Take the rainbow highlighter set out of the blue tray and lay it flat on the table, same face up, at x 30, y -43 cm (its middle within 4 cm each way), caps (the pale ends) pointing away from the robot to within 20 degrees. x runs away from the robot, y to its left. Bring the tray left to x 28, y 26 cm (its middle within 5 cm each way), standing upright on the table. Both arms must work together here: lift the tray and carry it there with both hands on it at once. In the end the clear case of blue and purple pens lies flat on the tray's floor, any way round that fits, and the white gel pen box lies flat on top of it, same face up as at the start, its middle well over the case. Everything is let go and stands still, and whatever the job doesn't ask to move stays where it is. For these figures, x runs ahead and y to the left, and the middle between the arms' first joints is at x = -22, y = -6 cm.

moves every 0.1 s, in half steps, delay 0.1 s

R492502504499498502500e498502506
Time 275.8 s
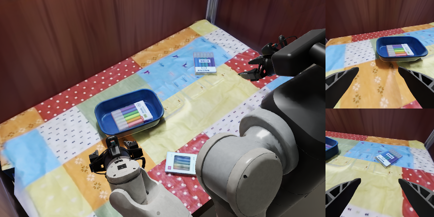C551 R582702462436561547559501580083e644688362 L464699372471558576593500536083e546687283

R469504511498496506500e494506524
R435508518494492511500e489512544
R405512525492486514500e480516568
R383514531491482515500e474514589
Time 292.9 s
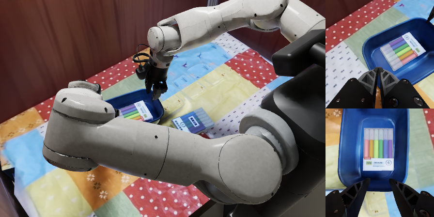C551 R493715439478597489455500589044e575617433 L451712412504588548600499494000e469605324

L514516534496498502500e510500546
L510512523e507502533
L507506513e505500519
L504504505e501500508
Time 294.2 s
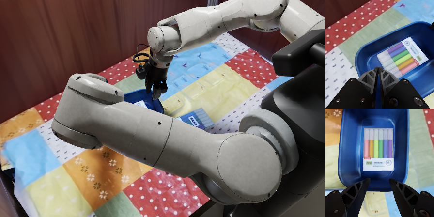C551 R493715439478597489455500589044e575617433 L454715419503588547600500495000e471605333

R500520497 L503520500
R498520499 L503520502
R498520499 L502518504
R498522499 L502518504
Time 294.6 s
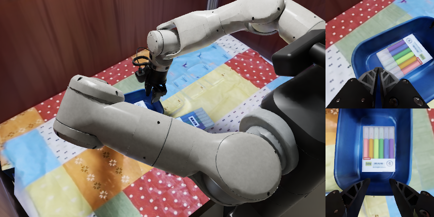C551 R492719438478597489455500589044e574619433 L454719419503589546600500495000e471607335

R500522500 L500518503
R500514500 L502510501
R500512500 L502510501e506498515
R497516500 L502514504e507500518
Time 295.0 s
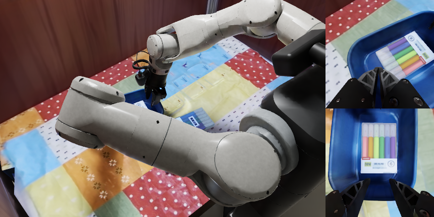C551 R492722438478597489455500589044e573622432 L455723419503589546600500495000e471609336

R498520499 L500518500
R500522500 L500520500500502500500
R500522500 L503520500
R500522500 L502518501
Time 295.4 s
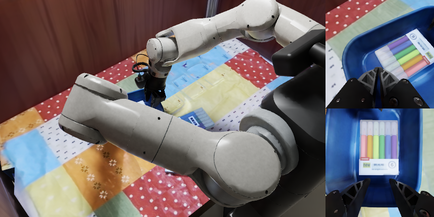C551 R491726438478597489455500589044e572624431 L455726419503588547600500494000e472611339

R498520499 L502518501
R497520500 L503518502e508504522
R497520500 L503518502e510502523
R500520500 L502518501
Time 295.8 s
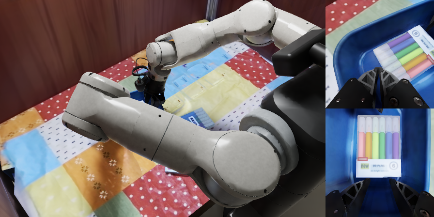C551 R491730437478597489455500589044e570627430 L455730420503588547600500494000e473612342

R501514498 L500512500
R495506496 L508506503
R491500495 L511500506
R491500495 L512500507
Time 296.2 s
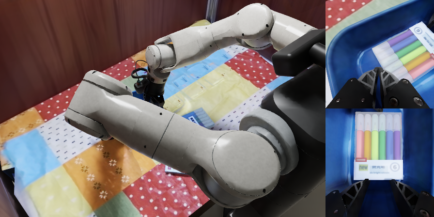C551 R490732437478597489455500589044e569629429 L456732420503589546600500494000e473613344

R494502498 L509498505e511490516
R495502496 L509498505e511488519
R494502495 L509498505
R492500494 L514498505
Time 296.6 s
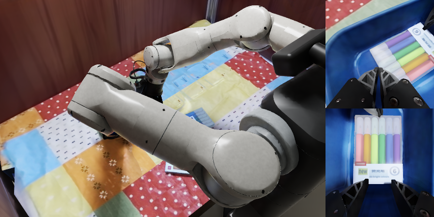C551 R489732437478597490455500589044e568630427 L457732420502589546600500494000e475612346

R491500493 L516498505
R491498493 L516498505
R492498491 L516500505
R493498492 L516500505
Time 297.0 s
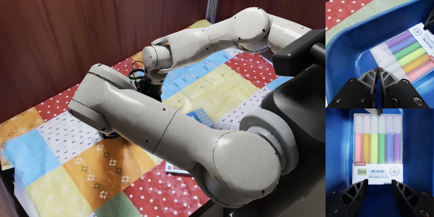C551 R488732437479597490456500590044e567630427 L457732421501589546600502495000e475611346

R493498492 L516498505
R493498492 L516498505
R493496492 L516498505
R493496492 L516500505
R493498492 L516500505
R493472492 L516474505
R492448491 L516448505
R488420493 L512424507
R489410491 L515418504
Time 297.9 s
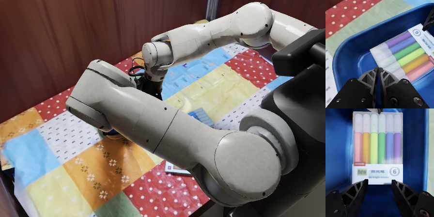C551 R489727437480597490456500590044e568627428 L457725421501589546600502495000e475607344

R491426493 L515434504
R489446491 L515456504
R491472488 L517480501
R490484490 L516492502
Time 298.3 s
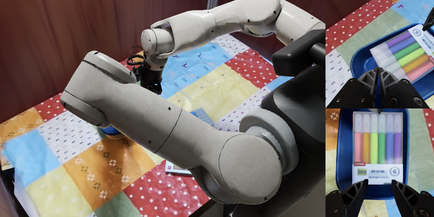C551 R488715437480597491456499590044e571619430 L457714421501589546600502495000e476599341

R493492489 L516500502
R492492491 L516500502
R490492490 L516500502
R490492490 L516500502
R490492490 L516500502
R490494490 L516500502
R520494498498506503500 L541500516501508496500
R546492506498510503500 L566500529501512496500
R563490513499510502500 L582498538502516497500
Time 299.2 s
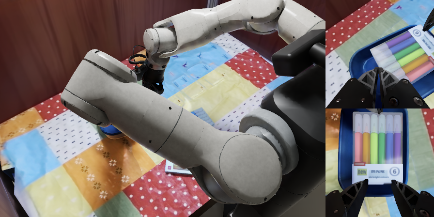C551 R492715438479597491459499591044e574617432 L460714422502589546600502493000e477599341

R561490509499510502500 L581500535501516496500
R561492509498510503500 L581500535500514497500
R560492511498510503500 L580500534500514497500
R560492511498512503500 L583502534501516496500
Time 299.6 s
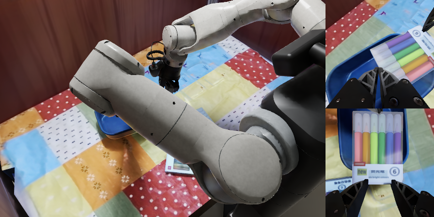C551 R506715442479597493467500594044e587614440 L473713430506588546599502484000e480598347

R560490511499510502500 L583502534501516496500
R560490514499510502500 L583500534500514497500
R560492514499512504500 L583500534500514497500
R560494514499512504500 L584500535501516496500
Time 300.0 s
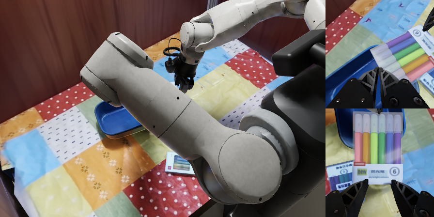C551 R521715446478597494476500597044e600612444 L486713437510588546597502475000e483599353

R531492506e530478500 L558500520499510494500
R531490506500506503500e527476498 L555500520498510496500
R545490514502508504500 L569500528500514497500
R561494517500510503500 L586498536501516496500
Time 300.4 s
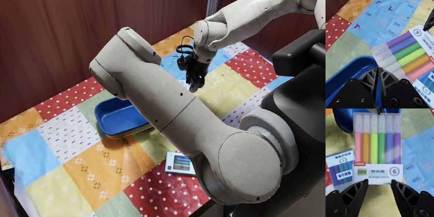C551 R531715448478597496483500598044e610609445 L496714442513589544595502468000e487599358

R529492508500506503500 L557500518501510496500
R529492508499506504500 L555498520501510496500
R546490513499508504500 L572498528500512497500
R559494518500512503500 L587498535500514497500
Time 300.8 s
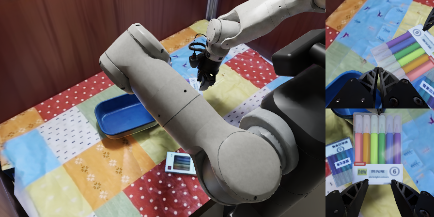C551 R542715451478597497489500599044e620608446 L507714447516589543592502461000e491601363

R530492510500506503500 L557500521501510496500
R528492509500506503500e531486493 L557500518499510494500
R543490513499510504500e546486490 L570498527498512496500
R558492517500512503500 L585498533500516497500
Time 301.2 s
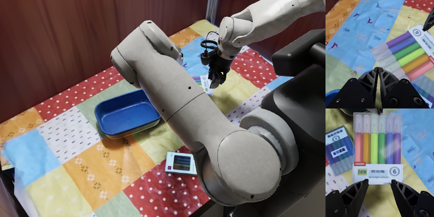C551 R552715454478598499496500600044e629607444 L517714452519589542589502455000e495602368

R531492512502506504500 L558498520501510496500
R530492510502506504500 L558500517501510496500e536502523
R542492515501510506500 L572498525498512496500e548504530
R554494519499512504500 L584496532500516497500
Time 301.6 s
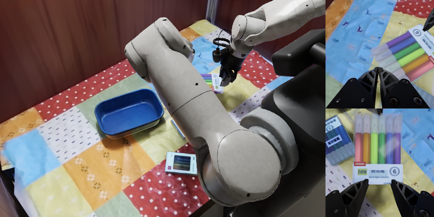C551 R563715457478597501503500600044e639607442 L527714457522589541586502449000e502604373

R529492512500506503500 L558498520501510496500
R529500512500506503500 L558510517499510494500
R539508515502508504500 L570518521498512496500
R537512511500508503500 L567518519498512496500
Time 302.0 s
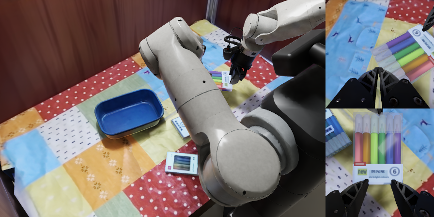C551 R573716460478598502509500600044e647609439 L537715463525589539582502443000e509607377

R515530507e500502500 L543536510498506496500
R502552507501502506500e480506512 L532560504500504497500
R502544501 L530552498
R496540499 L524546496
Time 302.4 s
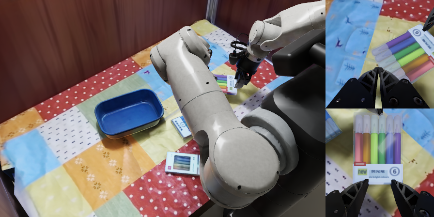C551 R578724461478597503513500599044e649611439 L543723466526589538580502441000e513616381

R488546503 L516550499
R490536500 L518544493
R490518500 L516524495
R497502500 L503508500
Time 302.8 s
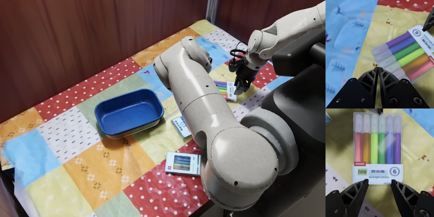C551 R579732461478597503513500599044e645614441 L544731466526589538580502440000e515622382

R508494499 L496502499
R512466497500502503538 L489470501
R511442496500504500538 L480442502
R496454495500514503525 L476424504
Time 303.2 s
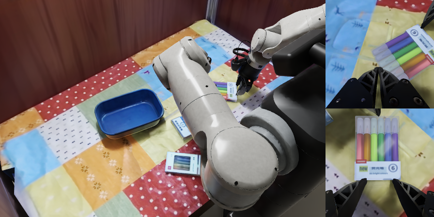C551 R581729461477597503514500599066e649614439 L543729465528588537580500439000e514621382

R486478492502522504506e525516487 L480428497
R489492489500522503500e516518492 L482438497
R484496485499528504500 L479454484
R484498488502534504500 L478468470
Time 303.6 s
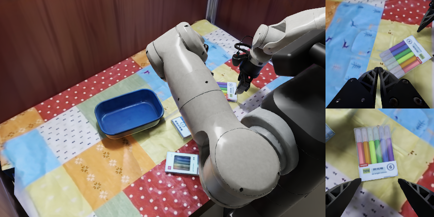C551 R580724460477597508530499595081e654615436 L539715465528588538580500439000e511610379

R489500489500520503500 L484482478
R488500486500520503500 L491488483
R486498489502532501500 L489488479
R483498482500536503500 L488490486
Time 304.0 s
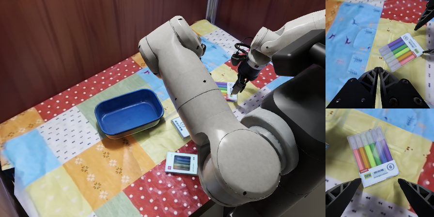C551 R578724458478596514549499587081e654617437 L536712460528588537580500439000e508605376

R482500484502536504500 L496496495
R483500482502536504500
R482500484500534503500
R487500487499520502500
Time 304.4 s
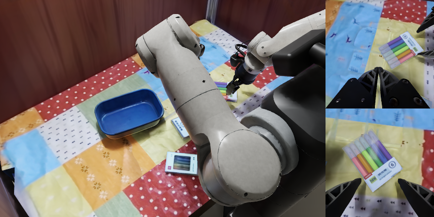C551 R575724456480596521572499570081e651617438 L535711459528588537580500439000e506604375

R490500490502516501500
R491498493502520501500
R489498489500518503500
R491498493502516501500e494510505
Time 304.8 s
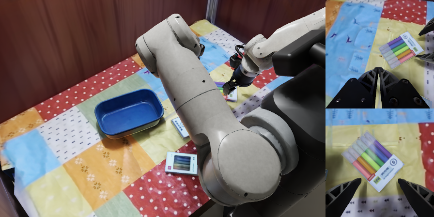C551 R573724455483595525581499558081e648617440 L535711459528588537580500439000e506603375

R492500491500516500500
R489500491500518503500
R491500493500514503500 Le509496502
R495500494 Le509496502
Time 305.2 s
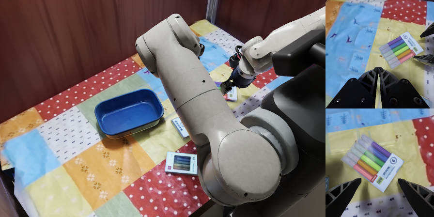C551 R572724454486595527588500547081e646619441 L534711459528588538580500440000e506603375

R497498498
hold
hold
R500522497 L499504482500506500540
R502548497 L495506464502512501540
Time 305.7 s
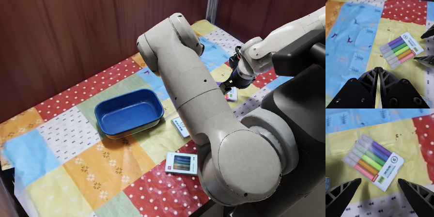C551 R571725453485595527589500546081e644619442 L535711459529588537579500439005e507602375

R504548505 L487510445502518504540
R501534511 L487510435501522506540
R491516521500506500500 L488512427501524506540
R489506524500512500500 L488512427502524504526
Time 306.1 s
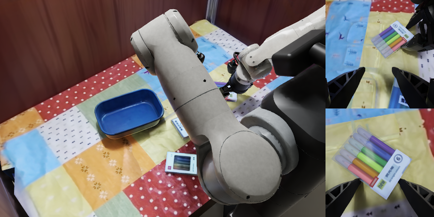C551 R571732454486595527589500546081e641621443 L533713448531589534569504428065e504598372

R488500521502510501500 L491510450500514503510
R490500523503516500500 L490508451500514503500
R486500527500524500500 L488508440502520504500
R487498523500518500500 L488508450500514503500
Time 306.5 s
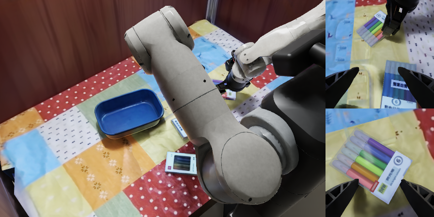C551 R569733458489595528593500536081e637622444 L531715436533589531558506419082e502594369

R488498529500522500500 L491508450502516504500
R486500535500530500500 L485508441504520505500
R488500531503522500500 L490508451500514503500
R492500529503522500500e488516503 L491508453502514501500
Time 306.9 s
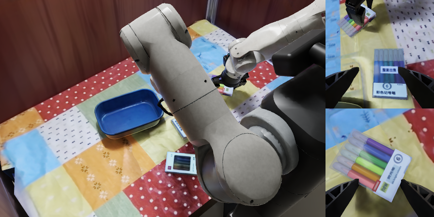C551 R566733464494595530598500519081e632623446 L529717425535590528547509412082e500591366

R491500534500530500500e483518502 L488508440503520502500
R491500528500522500500 L489508449500514503500
R491500531502522501500 L491508453502514504500
R493502538502532501500 L488508440504520505500
